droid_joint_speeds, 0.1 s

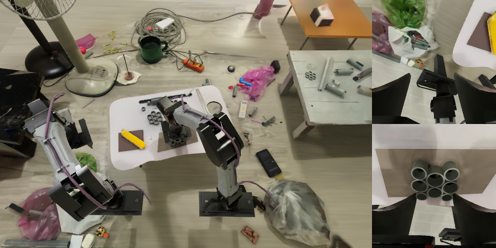R joints 38 111 75 -48 3 24, 264 -16 23, 12 2 -99, 23 -97 1, 70. L joints 39 71 65 -71 3 12, 160 360 160, 21 11 -97, 46 -89 0, 86. Camera -141 -40 915, 49 -1 -87, 1 -100 2

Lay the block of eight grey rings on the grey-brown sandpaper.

[0.01, -0.24, 0.22, -0.27, 0.01, 0.01, 0.00, 0.00, 0.00, 0.00, 0.00, 0.00, 0.00, 0.00]
